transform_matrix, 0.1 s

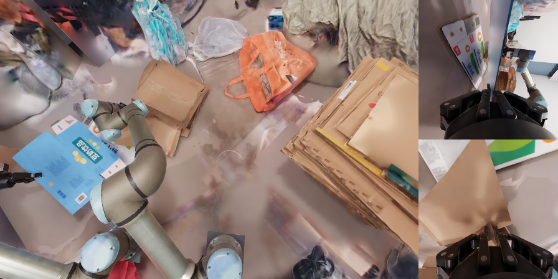R 620 318 115, 28 -25 -93, 66 75 0, 20. L 239 715 189, 30 -91 -29, 17 -25 95, 6. Camera 241 -193 1255, 23 8 -97, 10 -99 -6
right matrix: -0.692 0.665 0.282 0.620 0.618 0.747 -0.246 0.318 -0.374 0.004 -0.927 0.115; gripper: 0.020
left matrix: 0.938 0.171 0.300 0.239 0.336 -0.249 -0.908 0.715 -0.080 0.953 -0.291 0.189; gripper: 0.006

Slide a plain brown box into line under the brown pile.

right matrix: -0.691 0.666 0.282 0.637 0.618 0.746 -0.249 0.306 -0.376 0.002 -0.927 0.111
left matrix: 0.939 0.170 0.299 0.238 0.335 -0.251 -0.908 0.715 -0.080 0.953 -0.292 0.189; gripper: 0.000
